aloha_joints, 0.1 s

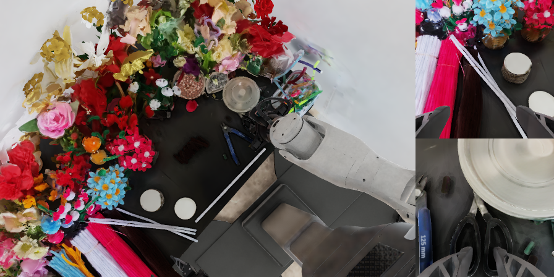R joints -105 -88 80 -77 5 38 -7, 291 -152 17, 39 3 -92, 8 -100 0, 22. L joints 134 -29 -65 -112 -50 -7 30, 223 283 164, 70 -7 -72, -9 -100 0, 61. Camera 305 36 1269, 5 -5 -100, -75 -67 0
[2.345, -0.498, -1.130, -1.958, -0.874, -0.130, 0.522, 0.74, -1.825, -1.541, 1.405, -1.343, 0.084, 0.657, -0.123, 0.27]

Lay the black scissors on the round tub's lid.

[2.345, -0.498, -1.130, -1.958, -0.874, -0.130, 0.522, 0.75, -1.820, -1.543, 1.404, -1.331, 0.086, 0.647, -0.119, 0.25]
